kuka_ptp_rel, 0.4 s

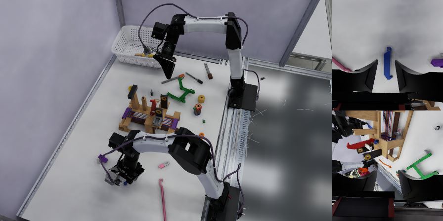R joints 4 106 99 -70 -45 7, 349 -154 207, 12 72 -68, 10 -69 -71, 60. L joints -8 115 81 -51 -30 -81, 389 304 33, 15 48 -86, 96 -26 2, 49. Camera 126 621 1074, 16 -55 -82, -96 -28 -1

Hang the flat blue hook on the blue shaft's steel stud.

R: GRIP(60.2)
L: PTP_REL {A1 0.03, A2 0.00, A3 0.03, A4 0.05, A5 0.00, A6 0.03}
L: GRIP(49.2)
